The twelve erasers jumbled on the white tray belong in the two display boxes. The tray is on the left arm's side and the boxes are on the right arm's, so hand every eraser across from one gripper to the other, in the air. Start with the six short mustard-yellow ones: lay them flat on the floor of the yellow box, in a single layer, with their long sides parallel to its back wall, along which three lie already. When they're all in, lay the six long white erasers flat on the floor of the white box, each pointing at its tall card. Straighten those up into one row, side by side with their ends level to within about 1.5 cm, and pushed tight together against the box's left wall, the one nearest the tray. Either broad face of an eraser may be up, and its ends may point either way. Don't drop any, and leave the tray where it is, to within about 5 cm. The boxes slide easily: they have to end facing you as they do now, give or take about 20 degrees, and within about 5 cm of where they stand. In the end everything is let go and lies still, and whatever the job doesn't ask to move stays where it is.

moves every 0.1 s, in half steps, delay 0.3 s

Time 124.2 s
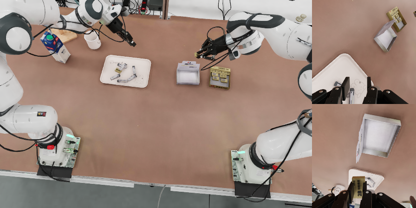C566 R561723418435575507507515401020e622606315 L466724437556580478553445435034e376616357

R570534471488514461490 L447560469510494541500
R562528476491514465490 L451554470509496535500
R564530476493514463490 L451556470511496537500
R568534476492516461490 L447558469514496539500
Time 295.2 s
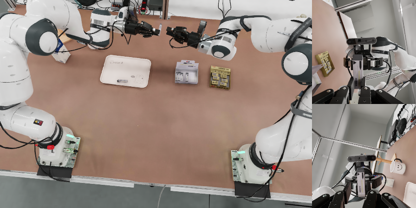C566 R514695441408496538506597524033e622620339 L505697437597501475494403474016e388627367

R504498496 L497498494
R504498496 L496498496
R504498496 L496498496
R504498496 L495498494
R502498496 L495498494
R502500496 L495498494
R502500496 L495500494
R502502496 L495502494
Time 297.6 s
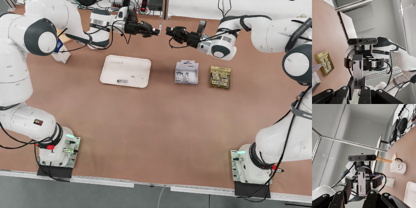C566 R513693440407497538507596525033e622620338 L504697436597501476495403475016e388626366

R464512527
R464514527
R465514529
R470514527
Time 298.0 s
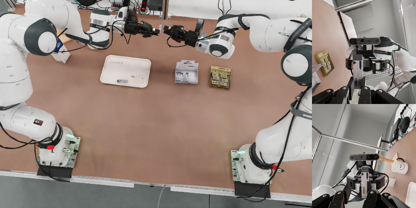C566 R509692440407497537507596526033e621620338 L504697436597501476495403475016e388626366

R476514526
R480514524
R484514522
R484512522
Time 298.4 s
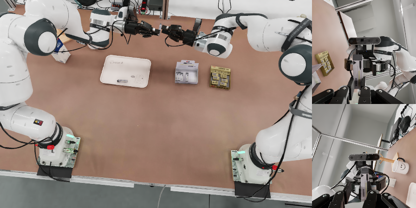C566 R507692441407497537507596526033e620621340 L504697436597501476495403475016e388626366

R484512520
R484512520
R487510513
R493506509
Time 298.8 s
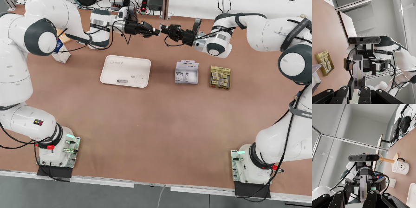C566 R506693442407497537507596526033e620622341 L504697436597501476495403475016e388626366

hold
R502496498
R504494496
R503494494
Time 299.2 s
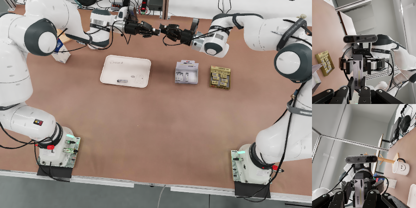C566 R504695445407496536505597525033e619625343 L504697436597501476495403475016e388626366

R503496492
R503496494
R503496494
R503496494
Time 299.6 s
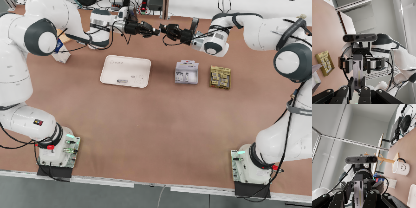C566 R504694445407496536505596526033e619625344 L504697436597501476495403475016e388626366

R503496494
R503496494
R503498494
R503502492
R503504494
R503504494
R502502498
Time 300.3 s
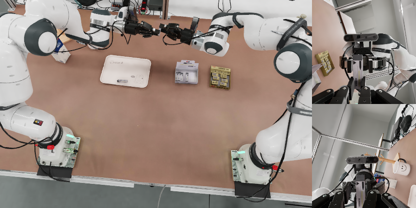C566 R504693445407496536506596526033e619625343 L504697436597501476495403475016e388626366

hold
hold
hold
R502498502500502502466
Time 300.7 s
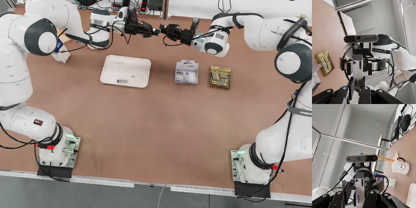C566 R505694444407496536506596526033e619624343 L504697436597501476495403475016e388626366

R500498502500502502466
R500498502500502502468
R500496502500502502484
R500496502500502502485
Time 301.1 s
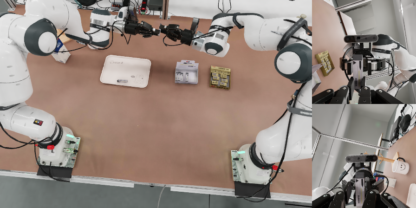C566 R505694444407497536506597525015e619624343 L505696436597501475495403475016e388626366

R500496502500502502485
R500496502
R500496502
R500496502
R500496500
L498502502500500500514
L500502500498500500513
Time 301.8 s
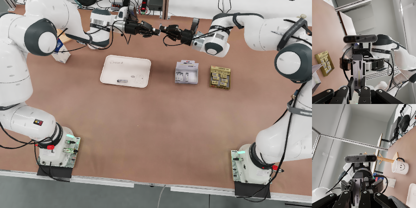C566 R505694444407497536506597525014e619624343 L505696436597501476495403474016e388626366

L498502500498500500513
L500500500498500500505
hold
R500504498
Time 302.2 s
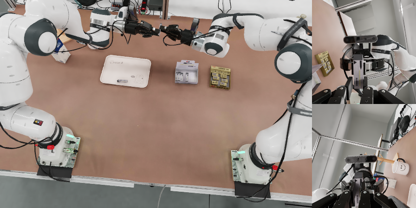C566 R505694444407496537506597525014e619624343 L504696437597501476495403474029e388626366

R500504498
R500504498
hold
hold
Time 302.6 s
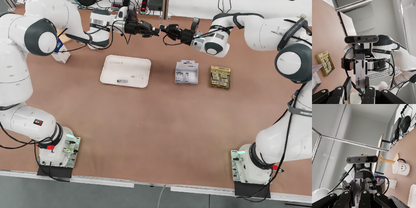C566 R505693444407496537506597525014e619624342 L504697437597502476495403474029e388626366

hold
R516502495500498498490 L482500504500500500500
R533504487498498496490 L465500507502502502500
R554508479491494487490 L443504509509506511500
R568512470486492475490 L424506507514514521500
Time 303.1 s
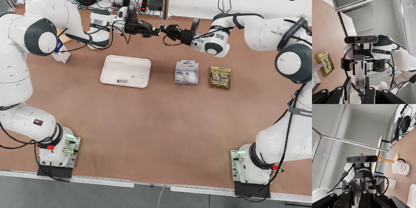C566 R505694444407496537506597525014e619623342 L504697437597502476495403475029e388626366

R575520461477490464490 L409512496523522530500
R580528456472490454490 L403512489527526536500
R578538455471490448490 L406522479530528537500
R578546455471492446490 L409530468530528539500
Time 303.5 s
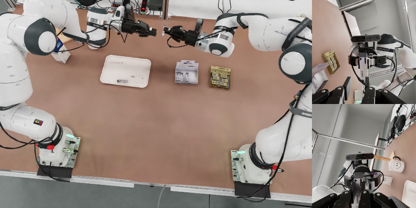C566 R512696442406502535510597522014e621621339 L498699439596508474500404471029e387626366

R574554457473494446490 L414542460530530537500
R573562459473496446490 L420550455530530537500
R569566462475498446490 L423556449530532537500
R565568464477498446490 L425562445534532537500
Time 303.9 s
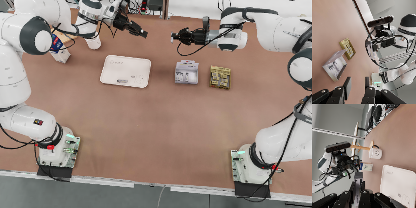C566 R524703435409532526536593510014e622614330 L484705437588532465514412455029e385623363

R561568466479500446490 L426564443536534537500
R557566469483502445490 L424566443537534535500
R558564471485504443490 L422564441535536535500
R558564471489504443490 L420564441535536535500
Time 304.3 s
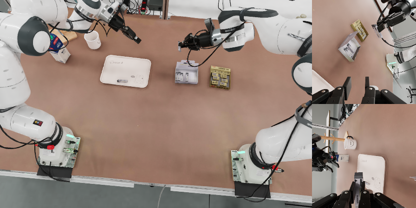C566 R535714428420558517559581500014e621611325 L475714432574552458522422441029e385620360

R556562473491504443490 L418562441535538533500
R556562475495504444490 L418562441535538533500
R554562477497506444490 L418560441535540533500
R554564479501506444490 L416560441533540533500
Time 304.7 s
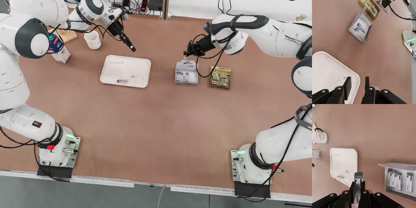C566 R544726422440580510580560495014e619610322 L467724426557570457523436427029e386618356

R550564481503506445490 L416558441533542533500
R547564484507506445490 L414556444533542531500
R537566491509506449490 L415556446531542531500
R526564498512506453490 L417550447529540529500
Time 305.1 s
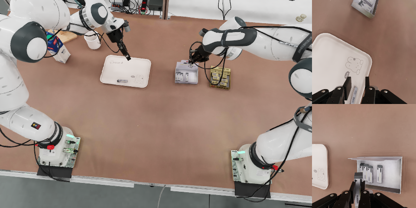C566 R553737416467594507594534493014e617610322 L458734419537584461519452415029e388615351

R511550507511504467490 L432534458522532524500
R497548516510504479490 L438526463520528520500
R492546523511502487490 L443520469518526518500
R491544529509502489490 L443518471516524519500
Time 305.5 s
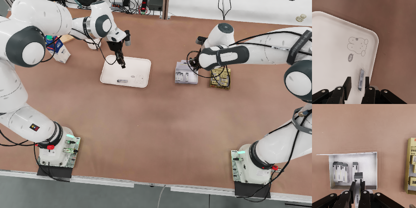C566 R561746411493599509599508491014e613610322 L450744413518593467510465407029e389613347

R488540527509502491490 L449516473514520517500
R484528528507500493490 L458506480511514513500
R483516530508500497490 L460504484509512511500
R481506532508500499490 L463500485509512511500
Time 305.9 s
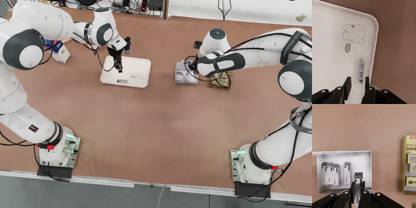C566 R562752411499600510600502491014e611612323 L446748410508596472503472404029e389612345

R481502534508500499490 L461502486509512513500
R481502534508500499490 L462502483509512513500
R481502532508500499490 L464502481509512513500
R482504528506500499490 L466500483509510511500
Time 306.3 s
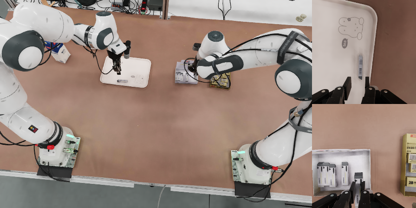C566 R562754410500600510600501491014e610613325 L444750409503597475499475403029e389611344

R486508519 L469496487507508509500
R493508513 L471492491507506505500
R499504506 L473490492507506505500
L473488494505506506500
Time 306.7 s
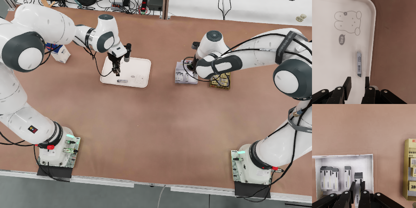C566 R560753414500599513600501491014e609614326 L442752407499597477497477403029e390611343

R502496498 L473488492505506506500
R502494496 L475488492505504506500
R502494496 L479490492504504504500
R502496496 L485492493
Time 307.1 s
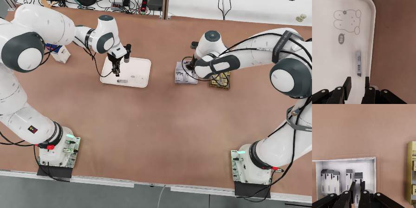C566 R559755415500599513600501491014e608615327 L442752407498597478497478403029e389611342

R502496496 L494496497
R502496496
R502496496
R502496496 L502504504
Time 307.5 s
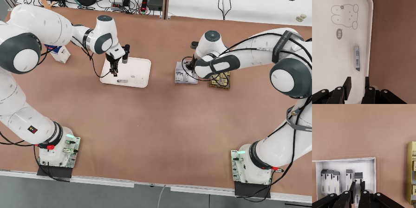C566 R559755415500599513600501491014e608615327 L439750406497598479495479402029e388609341

R502496496 L502504504
R502496496 L502504504
R502496496 L502504504
R502496496 L502504502
R502496496 L502504502
R501498494 L502504502
R503500494 L502504502
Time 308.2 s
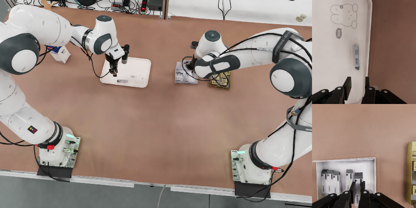C566 R559754415500599513600501491014e608615327 L439750406497598480495480402029e388609340

R503502494 L502504502
R503502494 L502504502
R502500496 L502504502
L502504502
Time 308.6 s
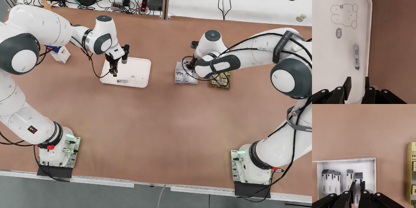C566 R559754415500599513600501491014e608614327 L439750406497598480495480402029e388609340

L502504504
L502502504
L502502504
L502500504
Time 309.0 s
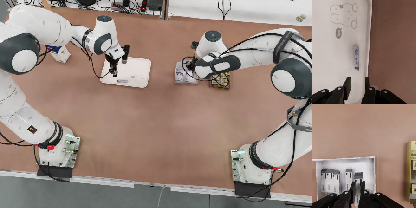C566 R560754414500599513600501491014e608614326 L439751406497598480495480402029e388609340

L502498504
L502498504
hold
hold
hold
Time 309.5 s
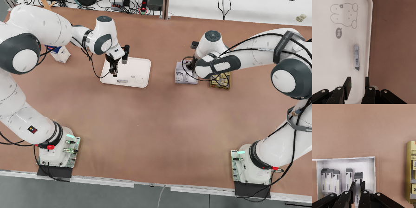C566 R560754414500599513600501491014e608614326 L439751406497598480495480402029e388609340

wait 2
R500520500502502498490 L526502496510500501500
R502540500504502496490 L551504491520500502500
R500556500504500496490 L575514487532500501500
R494568505 L586524478536500501500
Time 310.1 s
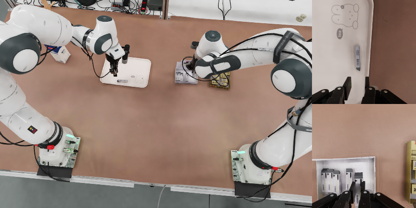C566 R560754414500599513600501491014e608614326 L439751407497598480495480402029e389609340

R491560511 L560524474526500500500
R491552515 L534540479516500499500
R492540519 L509546491510500499500
R492530521 L498544498508498499500
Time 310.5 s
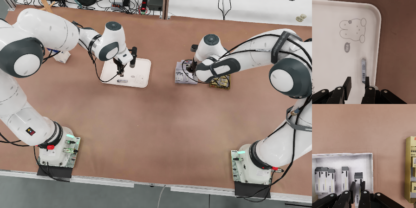C566 R561760412503599513599499490014e607616328 L452753406495600497496497400029e392610339

R490532521 L494544499
R490536521 L492540497
R488540519 L491534495
R488540519 L492526497
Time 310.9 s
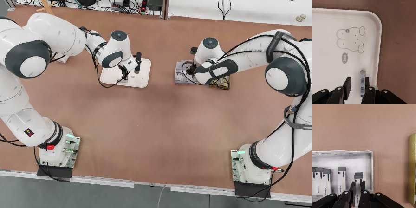C566 R561763412503599513599499490014e606617330 L454759406494600501496501400029e396612341

R490534521 L491520495
R490526521 L491518495
R490520523 L491518495
R488518523 L489518495
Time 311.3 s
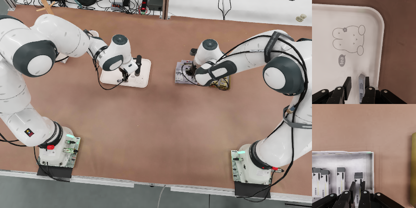C566 R561766411502599513599499490014e605618331 L454764406494600501496501400029e398614343

R488518523 L489516495
R488518523 L489510495
R490516521 L491504495
R492514517 L491500495
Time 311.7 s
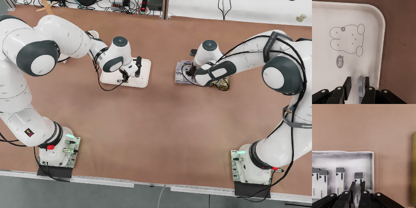C566 R561766412502599513600499490014e605619332 L454767406494600501496501400029e399615344

R495508511 L492498497
R499502506 L491498495
L493498495
R502498498 L495496494
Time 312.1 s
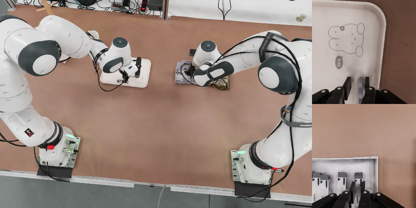C566 R560768414502599515600499491014e603621333 L453767406494600501496501400029e400616345

R502498496 L498494496
R502498496 L498492496
R502498496 L498492498
R502498496 L498492498
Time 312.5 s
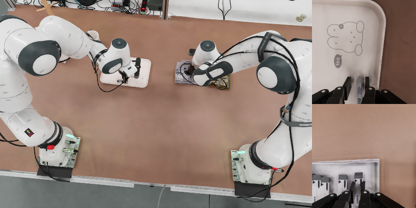C566 R560769415502599515600499491014e603621334 L453768405495600502496502400028e400616345

R502498496 L498492498
R502498496 L498494498
R502498496 L498496498
R502498496
R502498496
R502498496
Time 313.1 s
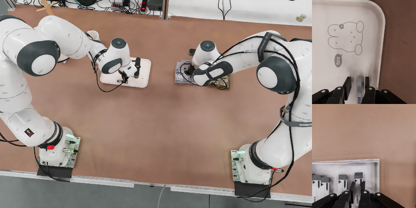C566 R560769415502599515600499491014e603621334 L453767405495600502496502400028e399615344

R502498496
R492498497 L500500500498500500472
R480498498 L500500500498500500472
R470496499 L500500500498500500473
R462496501 L500500500498500500488
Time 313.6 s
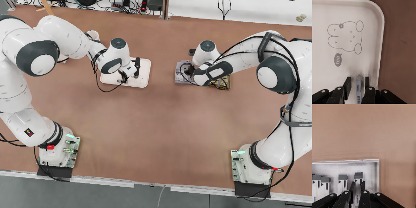C566 R559769415502599515600499490014e603621334 L452767405495600502496502400027e399615344

R468496505 L500500500498500500490
R479498508 L500500500498500500490
R489502507 L502500500500502500490
R495504509
